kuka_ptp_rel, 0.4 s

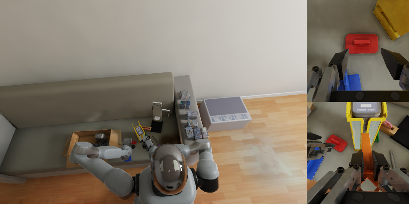R joints -21 72 -60 106 84 -18 71, 399 119 171, 61 26 -75, 40 -92 0, 14. L joints -16 -38 107 -107 -107 -9 -39, 415 253 72, 50 -5 -87, -11 -99 0, 57. Camera -102 50 1534, 56 -3 -83, -9 -100 -3

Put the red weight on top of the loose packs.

R: GRIP(0.0)
L: PTP_REL {A1 4.75, A2 -5.28, A3 -1.57, A4 8.56, A5 -1.78, A6 -1.56, A7 2.87}
L: GRIP(51.5)
